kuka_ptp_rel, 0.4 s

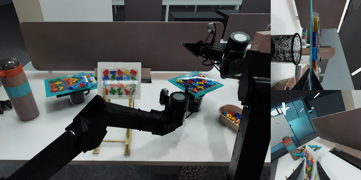R joints -13 110 83 49 -74 40, 495 -251 328, 47 87 10, 84 -41 -35, 16. L joints -62 152 120 32 -33 -88, 424 -280 141, 88 -48 -2, 1 -3 100, 2. Camera -212 -47 581, 84 -1 -55, -1 -100 0

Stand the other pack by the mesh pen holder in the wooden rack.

R: GRIP(16.7)
L: PTP_REL {A1 -0.02, A2 0.14, A3 0.06, A4 0.08, A5 -0.01, A6 -0.08}
L: GRIP(0.0)
